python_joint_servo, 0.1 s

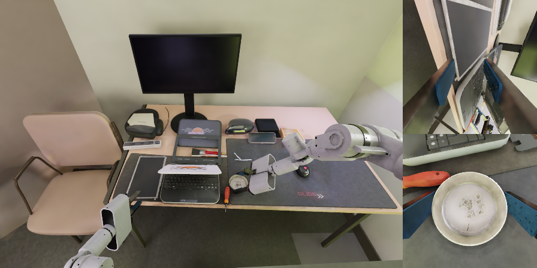R joints -21 97 -80 -30 50 -35 70, 542 -185 23, 21 61 -76, 94 -33 0, 87. L joints -65 -109 106 -104 11 22 -81, 466 249 51, 86 -24 -46, 47 -3 88, 38. Torso joints 175. Base. Camera 59 -1 788, 73 -3 -68, -4 -100 0
right.servo_j([-0.358, 1.692, -1.403, -0.523, 0.877, -0.602, 1.216])
right.gripper.move(0.087)
left.servo_j([-1.141, -1.903, 1.851, -1.820, 0.185, 0.391, -1.408])
left.gripper.move(0.038)
torso.move(0.175)
base.move(0.000, 0.000, 0.000)

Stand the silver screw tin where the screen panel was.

right.servo_j([-0.344, 1.689, -1.401, -0.540, 0.879, -0.602, 1.214])
right.gripper.move(0.047)
base.move(0.000, 0.000, -0.001)
